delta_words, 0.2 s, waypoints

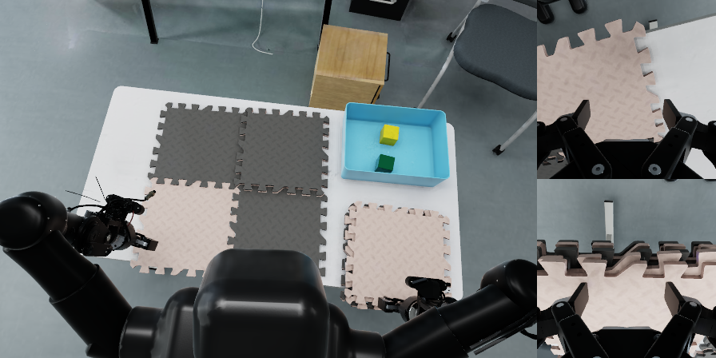R 383 1142 82, 3 96 27, -99 0 11, 85. L -342 1096 245, 6 99 16, -94 0 35, 84. Camera 1219, 2 93 36, 100 -2 0

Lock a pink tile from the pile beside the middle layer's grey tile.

R right 11 down 7 near 13 cw 1 L right 0 open 1
